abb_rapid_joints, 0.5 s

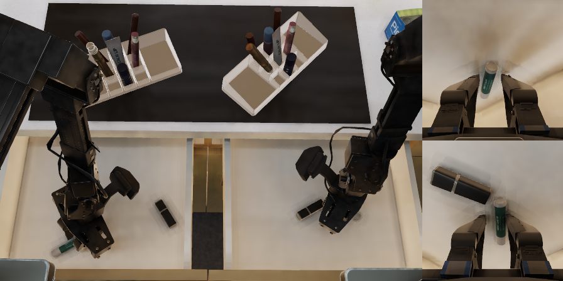R joints 5 68 34 11 -17 -64, 243 -290 -143, 6 -6 -100, 84 -54 8, 26. L joints -25 70 31 -125 -11 149, 162 253 -142, -23 26 -94, -76 -65 1, 28. Camera -13 -8 810, 39 -1 -92, 1 -100 2
T_ROB_R: MoveAbsJ [4.7,68.1,34.3,11.4,-16.8,-64.3], vmax, fine, tool0;
T_ROB_R: g_MoveTo 25.7;
T_ROB_L: MoveAbsJ [-24.9,70.0,30.8,-125.0,-11.3,149.1], vmax, fine, tool0;
T_ROB_L: g_MoveTo 27.8;

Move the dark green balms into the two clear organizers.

T_ROB_R: MoveAbsJ [3.9,68.3,33.6,10.4,-17.5,-63.4], vmax, fine, tool0;
T_ROB_R: g_MoveTo 5.2;
T_ROB_L: MoveAbsJ [-24.9,70.2,30.7,-122.6,-11.3,146.6], vmax, fine, tool0;
T_ROB_L: g_MoveTo 5.2;
